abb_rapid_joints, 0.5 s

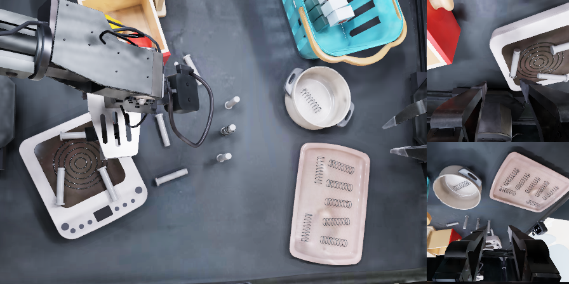R joints 9 -38 50 5 46 -6, -59 -210 172, -13 49 -86, -97 -23 2, 32. L joints -2 -6 35 0 77 -9, -14 245 109, 1 27 -96, -99 -10 -4, 40. Camera -120 202 715, 10 -22 -97, -3 -97 22
T_ROB_R: MoveAbsJ [9.2,-38.0,49.8,4.6,46.4,-5.7], vmax, fine, tool0;
T_ROB_R: g_MoveTo 32.0;
T_ROB_L: MoveAbsJ [-2.1,-6.2,34.8,-0.4,76.7,-8.8], vmax, fine, tool0;
T_ROB_L: g_MoveTo 39.6;

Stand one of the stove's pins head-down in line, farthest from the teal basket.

T_ROB_R: MoveAbsJ [14.9,-42.0,50.1,1.8,52.6,-2.4], vmax, fine, tool0;
T_ROB_R: g_MoveTo 31.8;
T_ROB_L: MoveAbsJ [-4.0,-2.0,33.8,-3.4,78.1,-7.7], vmax, fine, tool0;
T_ROB_L: g_MoveTo 38.6;
